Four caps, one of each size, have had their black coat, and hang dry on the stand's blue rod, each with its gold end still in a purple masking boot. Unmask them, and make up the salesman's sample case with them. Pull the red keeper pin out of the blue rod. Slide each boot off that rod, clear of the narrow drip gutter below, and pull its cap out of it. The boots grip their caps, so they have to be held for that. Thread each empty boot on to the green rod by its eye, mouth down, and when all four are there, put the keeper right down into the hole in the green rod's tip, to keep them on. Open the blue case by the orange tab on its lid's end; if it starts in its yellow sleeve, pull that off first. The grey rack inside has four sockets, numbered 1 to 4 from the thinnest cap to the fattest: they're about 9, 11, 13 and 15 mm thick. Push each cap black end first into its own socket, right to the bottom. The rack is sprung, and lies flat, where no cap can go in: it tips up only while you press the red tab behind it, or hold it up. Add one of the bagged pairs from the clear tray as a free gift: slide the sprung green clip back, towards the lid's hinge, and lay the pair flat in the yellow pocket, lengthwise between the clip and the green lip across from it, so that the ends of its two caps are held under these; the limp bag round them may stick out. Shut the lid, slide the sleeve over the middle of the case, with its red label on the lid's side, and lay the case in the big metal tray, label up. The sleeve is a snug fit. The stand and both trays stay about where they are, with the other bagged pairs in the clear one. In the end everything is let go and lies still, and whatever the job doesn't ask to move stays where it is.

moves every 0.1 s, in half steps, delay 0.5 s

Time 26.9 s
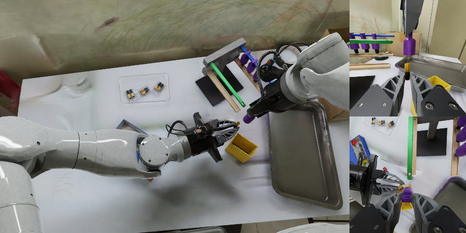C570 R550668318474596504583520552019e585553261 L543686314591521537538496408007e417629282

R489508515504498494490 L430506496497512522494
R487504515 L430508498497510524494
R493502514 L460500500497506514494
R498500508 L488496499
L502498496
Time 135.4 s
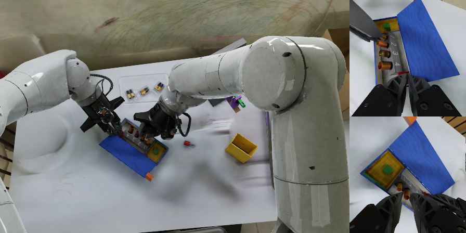C570 R476704313452583471414448494017e538584301 L455710315537584459425500434000e411605283

R490506499 L498504500
R494508496 L498504500
R494508496 L498504500
R494508494 L498504500
R494506496 L498504500
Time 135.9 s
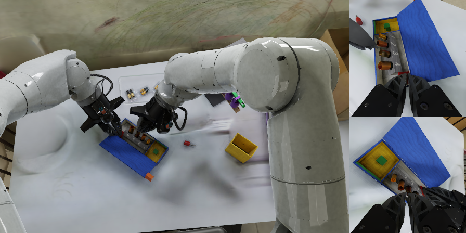C570 R472703317452583471414449495005e536585301 L455710315537584459425500434000e411605283

R496504496 L498504500
R496504496 L498504500
R498502498 L498504500
L498504500
L498504500
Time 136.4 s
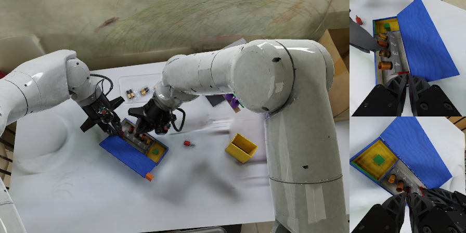C570 R471704316452583471414449495005e535586301 L455710315537584459425500434000e411605283

L498504500
L498504500
L498504500
R498502498 L498504500
R496504498 L498504500
R498504498 L498504500
R498502498 L498504500
L498504500
L498504500
L498504500
R498502496 L498504500
R498502496 L498504500
R498502496 L498504500
R498502496 L498504500
R502496500 L498500500
R506490504 L498498500
R515480513500504498526
R523472521500512494526
R531480516499532486516 L498494502
R538488504499548480500 L498490500
R542494494497552476500 L498488500
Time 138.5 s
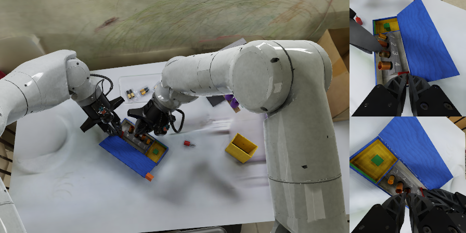C570 R471705316452583471414449495005e535585301 L455710315537584459425500434000e411605283

R540492494497550476500 L498488500
R538492494497550476500 L498470500
R540492494497552476500 L498452500
R536492494497552476500 L507452518502486504532
R534492494497550476500 L514460533501472510532
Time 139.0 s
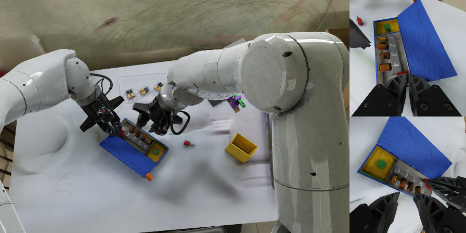C570 R477701318455587482411458520031e536578298 L455709315537584459425500434000e411604283

R532492494497550476500 L520474545503458514523
R534492494497552478500 L523484555503448516505
R532492494497550478500 L525490555503444518500
R534494494497550476500 L525492557503444520500
R532494496499552478500 L525492555503444518500
